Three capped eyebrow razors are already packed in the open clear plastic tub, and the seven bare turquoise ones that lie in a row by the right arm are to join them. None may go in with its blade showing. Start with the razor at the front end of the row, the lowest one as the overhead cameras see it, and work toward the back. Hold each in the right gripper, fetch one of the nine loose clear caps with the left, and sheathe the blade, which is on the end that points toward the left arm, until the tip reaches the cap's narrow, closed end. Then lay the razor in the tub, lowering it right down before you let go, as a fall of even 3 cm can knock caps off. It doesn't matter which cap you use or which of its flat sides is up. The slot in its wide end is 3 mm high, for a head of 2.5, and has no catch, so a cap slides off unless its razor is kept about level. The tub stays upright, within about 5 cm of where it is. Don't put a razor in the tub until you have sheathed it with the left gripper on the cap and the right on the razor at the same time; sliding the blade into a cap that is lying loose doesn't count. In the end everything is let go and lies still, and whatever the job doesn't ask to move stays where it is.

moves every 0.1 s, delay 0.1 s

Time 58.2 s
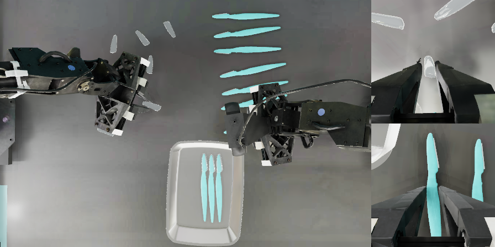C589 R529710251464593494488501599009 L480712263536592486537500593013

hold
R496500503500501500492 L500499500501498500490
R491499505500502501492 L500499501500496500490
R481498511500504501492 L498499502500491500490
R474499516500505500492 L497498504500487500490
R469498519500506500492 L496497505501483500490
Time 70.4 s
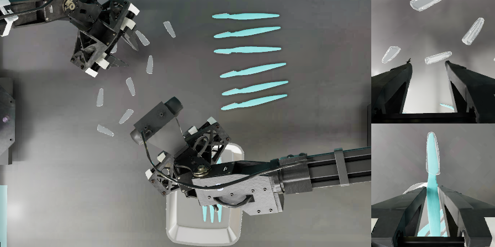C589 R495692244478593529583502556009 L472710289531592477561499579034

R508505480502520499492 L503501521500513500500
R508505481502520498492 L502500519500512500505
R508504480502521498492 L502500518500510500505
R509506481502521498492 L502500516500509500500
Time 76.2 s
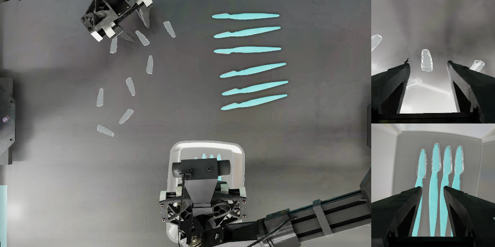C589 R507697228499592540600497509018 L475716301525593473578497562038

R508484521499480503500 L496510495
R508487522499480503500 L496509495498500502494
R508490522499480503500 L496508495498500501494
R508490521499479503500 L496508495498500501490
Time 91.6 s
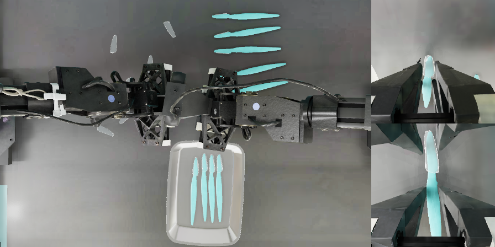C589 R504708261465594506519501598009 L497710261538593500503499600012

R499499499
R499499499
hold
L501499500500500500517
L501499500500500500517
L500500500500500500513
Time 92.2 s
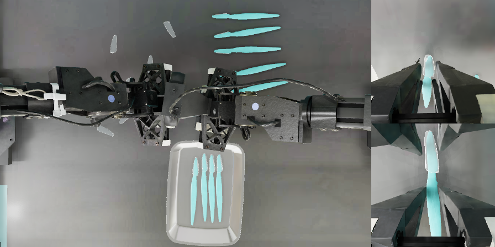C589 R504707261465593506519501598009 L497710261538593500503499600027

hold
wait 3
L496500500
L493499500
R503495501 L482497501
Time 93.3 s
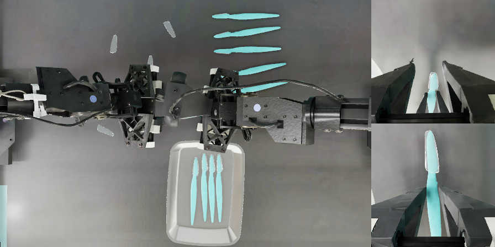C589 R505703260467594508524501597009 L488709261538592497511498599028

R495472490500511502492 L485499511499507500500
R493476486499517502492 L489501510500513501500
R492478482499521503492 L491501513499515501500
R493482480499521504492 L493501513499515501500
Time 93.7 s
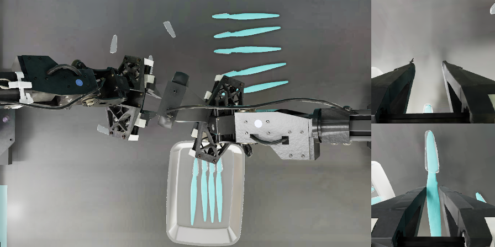C589 R504696256469594513543502590009 L485708264537592492526497596028

R494488481499521504492 L495501512499516500500
R494492482498521503492 L497502512499517500500
R495495482498521503492 L497502513498517501500
R496499482498521502492 L497503513498516501500
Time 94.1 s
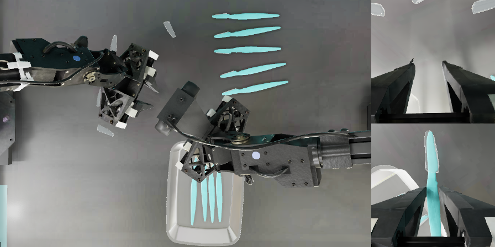C589 R502693249469593519566507575009 L483708267534592484548497587028

R496500482499521502492 L498502513499516501505
R496499482499521503492 L498503512499517501505
R496499482500521503492 L497503512499518501500
R496500482500521503492 L497502513499517501500
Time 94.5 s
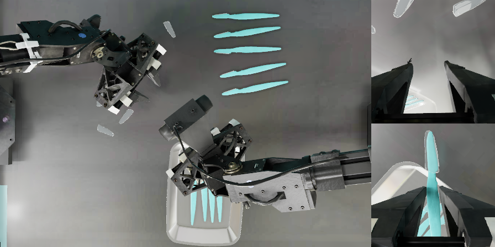C589 R502693243472593525584511553009 L482709270529593476567498574032

R496500483500521503492 L497502514499517501500
R496499483500521503492 L497502513499518501500
R496500483500522503492 L497502514499518501500
R496500482501522503492 L497502514500518501500
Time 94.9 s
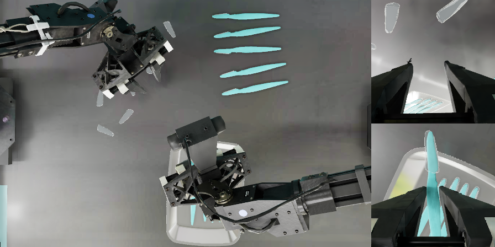C589 R501693236476592531595516527009 L482709273522593469583499556032

R496503482501521503492 L496502513500518501500
R497505483501521503492 L496502514500518500500
R497512484502521503492 L496502514500518500505
R497519484502520503492 L496501514500518501505
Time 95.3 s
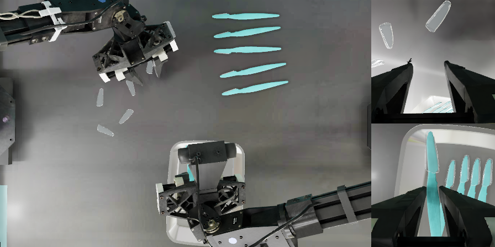C589 R501695230482591536598520500009 L481710276514593465594499535034

R497524489502514502492 L497501514500518501500
R498525493502509502492 L497501514500517500500
R499517499502505501492 L497501511499511500500
R499514501 L497500511500511501500
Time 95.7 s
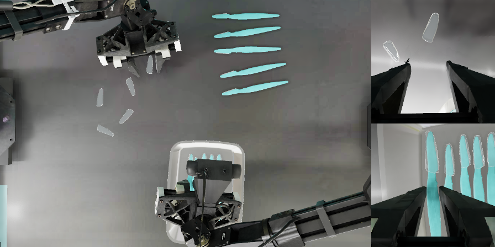C589 R501704226485591540597522486009 L480710279506593463599499515036

R499514502 L497500511500512501500
R500514502 L497500509500511500500
R502512502 L498500509500509500500
R503512503 L498500509500507500500
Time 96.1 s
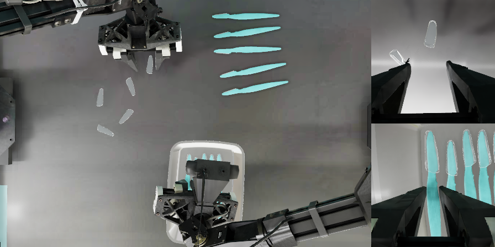C589 R500708225484591539596523485009 L479711281501593462600499501036

R504512503 L498500508500507500500
R504511503 L498499508500506500500
R505511504 L498499507500504500500
R505511504 L498499507500504500500
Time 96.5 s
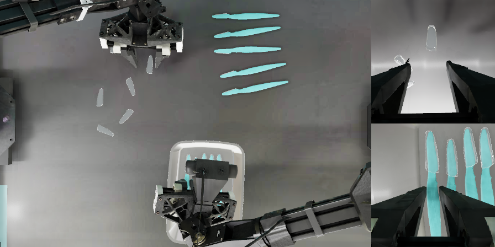C589 R500711225484591539596523485009 L478711283498593462600500492036

R505510504 L498500507
R504506503502500499514 L499499505
R504504503502500499510 L499499505
R504503503502500499506 L499499504
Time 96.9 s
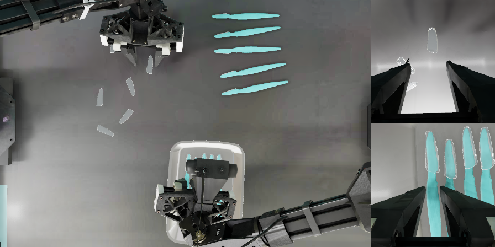C589 R500712226484591539596523486018 L478711283497593462599500490036

R504502504 L498499504
R504503504 L499499503
R503502503 L500499502
R502501502
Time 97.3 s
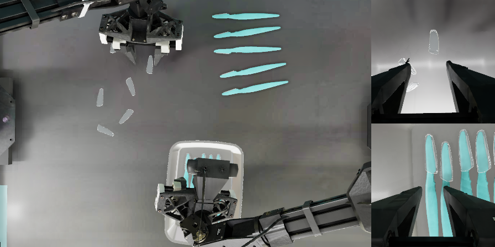C589 R500713226484590540596523486018 L478711284497592462600500490036

hold
hold
hold
hold
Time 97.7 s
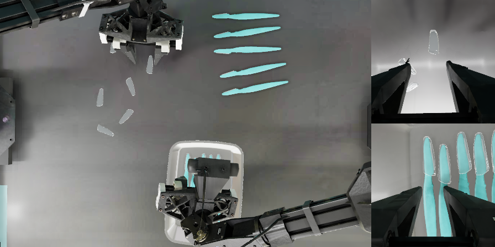C589 R501713226485590541596523486018 L478711284497593462600500490036

R500495500500500498500 L501506501500501500500
R500489500499499496500 L503513503500502500500
R500475500499498493500 L503516503
R498462500498498491500 L502515502
R496466501498500494500 L501510502
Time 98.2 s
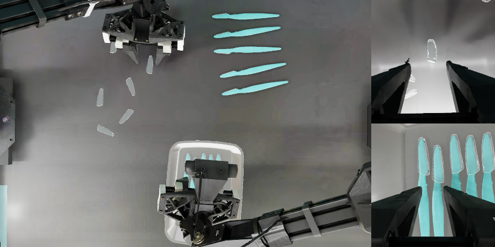C589 R503709226493591541599512489018 L479715285496592462599500488036

R497464507498496494500 L500508501
R500458511497491493500 L500508500
R499460510497493496500 L499507500
R501467514497490500500 L499506500
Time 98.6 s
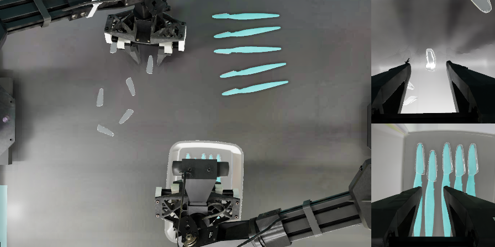C589 R504700228500591541600501497018 L479717285496593462599499488036

R504474518498484501500 L499506500
R508480522498480502500 L498506500
R509486524499479503500 L498505500
R509490525499479504500 L498504499500500501495
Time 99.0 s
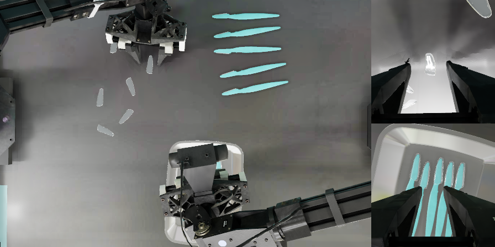C589 R506695234492592538598500520018 L479718285496593463599499488036

R510492525498479504500 L498503499500500501495
R510493524498479504505 L498503499499500501491
R510494524498479504505 L498503499500500501494
R510494524498479504500 L499503499500500500493
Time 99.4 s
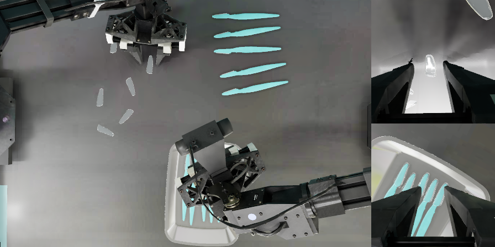C589 R510694241481593532588502547022 L479718285496593462599500488027

R511495524498480504500 L499502499500500500495
R511495523497480504500 L499502499500500500493
R511497523497480503500 L499501499500500500495
R511499523498480503500 L499501499500500501493
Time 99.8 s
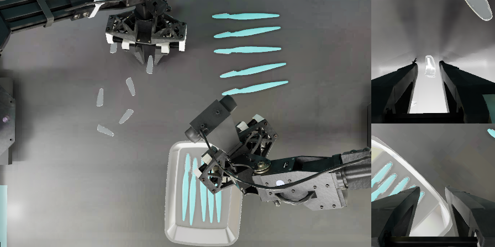C589 R515694248471593524572505569022 L479718285496593463599499488020

R511502523498480502500 L499501499499500501494
R511504522499480502505 L499501499500500500490
R511506522499480502505 L499501499500500500493
R511508522499480502500 L499500498500500500488
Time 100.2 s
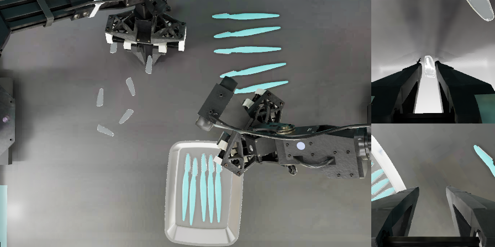C589 R519696255466593514549505587026 L479718285496593462599500488013

R511510522499481501500 L499500498500500500488
R511513522500481501500 L500495499500500500488
R511514522501481501500 L500490499
R510514521501483502500 L502484495500493500490
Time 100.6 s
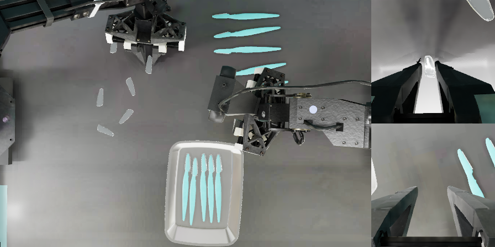C589 R524701261465594505522503597027 L479718285496592462599500488013

R509513519500485502500 L506480493500488500490
R506508514500491502500 L506481494500490499490
R505508512499493501500 L506487492501488498490
R504508511500492501500 L507490490501486498490
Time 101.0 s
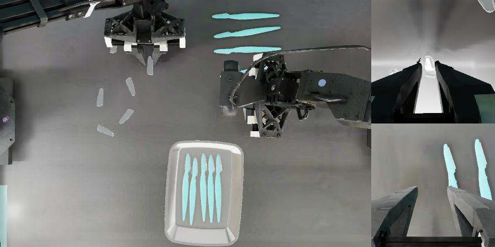C589 R527704265464593500504502600027 L480715284500592462600501502013

R504509511500494500500 L507491490501487499490
R504509510500496500500 L506492490500489499490
R503509508499496500500 L506492491500491499490
R503508509499496500505 L505492492500492498490
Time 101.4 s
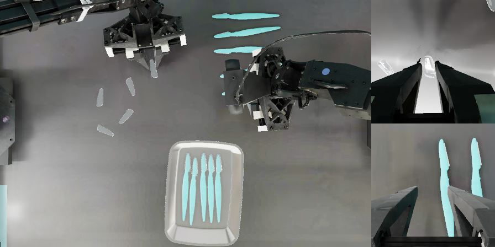C589 R529706268464593497494501600027 L482714282506592462598501518013

R503508508499497500500 L505492493501493498490
R503507508499498500500 L505492493501494499490
R503508507500497500500 L505492493500494499490
R502507506 L503493493500496499490
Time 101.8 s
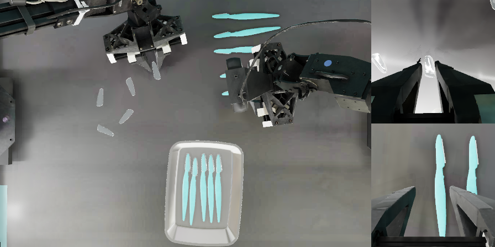C589 R530707269464593495487500599031 L483714281509593463597501526013

R501505505 L502493495
R499503503 L501494496
R499504503 L502493496
R499504503 L502493496
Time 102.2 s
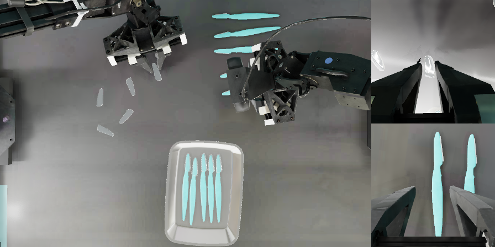C589 R530708270464593495486500599031 L483714281510593463596501528013

R499504503 L502493496
R499502502 L501495496
L500497498
hold
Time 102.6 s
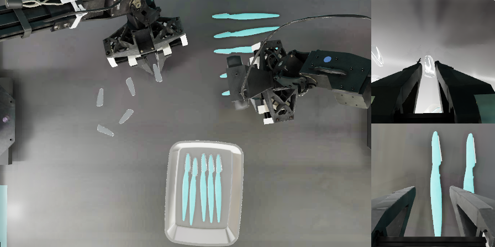C589 R530708270464593495487501599031 L484712280511593464596500528013

hold
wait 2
R500506501 L501500499500498500490
R500512501 L502500498500496500490
R500515501 L504500495500490500490
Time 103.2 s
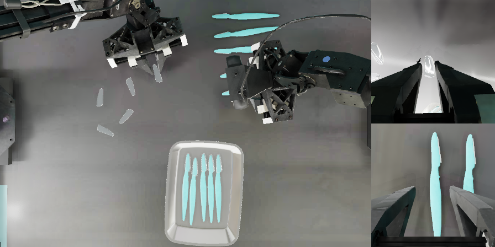C589 R530710271463593495487500599031 L484712280511593464595500530013

R501515500 L506499493500485500490
R502512499 L508499490500481499490
R502510499 L509499490501480499490
R503508499 L509499490501479499490
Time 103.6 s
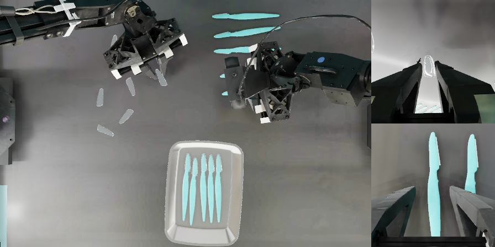C589 R529714271463593495488500599031 L486712277519593467586500550013

R502507499 L508499490500479500490
R503506499 L508500490500479500490
R503504499 L508500489500479500490
R503503499499500500494 L509500490501479499490
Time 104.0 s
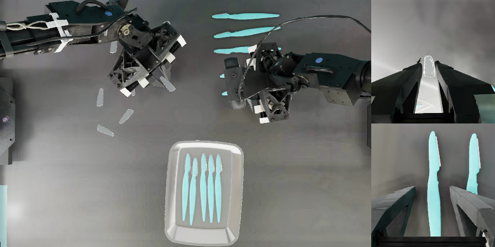C589 R529716271463593495488500599031 L490711274527593474570500572013

R502502499499500500494 L509500490501479499490
R502502500499500499493 L508500490501479500490
R503502500 L507501490501479500490
R503502499500500499493 L507501491501479500490
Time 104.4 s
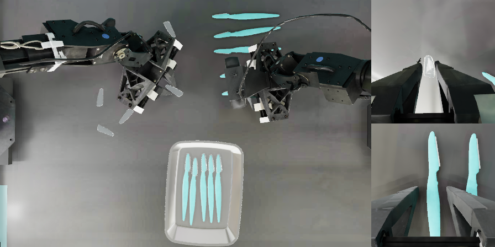C589 R529716271462593495488501599023 L493710270534593482546500589013

R502502498500500499495 L508501491501479500490
R502502498500500499493 L508501491501480500490
R502502498499499499495 L507502490501480500490
R502501498499499499491 L507501491502482500490
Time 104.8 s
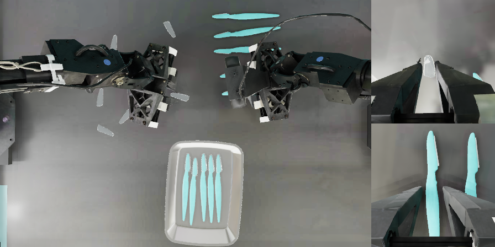C589 R530716271463593495488501599015 L496710267537593492519501598012

R502501498500500499493 L507501492502483500490
R502501498500500499488 L506501495502489500490
R502500497500499499490 L505500497502493499490
R502497497499499499492 L504500500501497499490
